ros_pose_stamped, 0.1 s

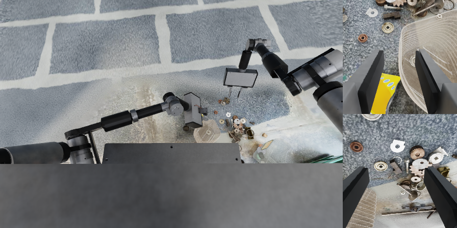R 589 -363 141, -42 -2 -91, -15 -98 9, 44. L 446 -181 174, 0 -65 -76, -100 -1 1, 24. Base. Camera 146 0 984, 36 0 -93, 0 -100 0
right_pose: {position: {x: 0.5892, y: -0.3626, z: 0.1408}, orientation: {x: 0.973, y: -0.084, z: -0.212, w: 0.029}}
right_gripper: {position: 0.0437}
left_pose: {position: {x: 0.4458, y: -0.1809, z: 0.1736}, orientation: {x: 0.667, y: -0.659, z: 0.245, w: 0.246}}
left_gripper: {position: 0.0239}
base: {forward: 0.0000, left: 0.0000, turn_left: 0.000}

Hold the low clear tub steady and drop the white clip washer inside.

right_pose: {position: {x: 0.5893, y: -0.3627, z: 0.1407}, orientation: {x: 0.973, y: -0.085, z: -0.211, w: 0.029}}
right_gripper: {position: 0.0434}
left_pose: {position: {x: 0.4456, y: -0.1806, z: 0.1727}, orientation: {x: 0.668, y: -0.658, z: 0.246, w: 0.247}}
left_gripper: {position: 0.0244}
base: {forward: 0.0000, left: 0.0000, turn_left: 0.001}
